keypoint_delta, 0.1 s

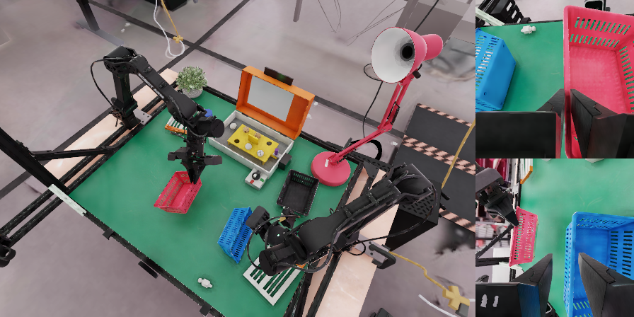R 46 769 291, -58 52 63, 53 83 -19, 23. L -143 787 438, -6 62 -78, -91 29 30, 5. Camera 914, 0 83 55, 100 0 0

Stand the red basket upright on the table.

R507519478480475492474488492 L527505475496505506488514511
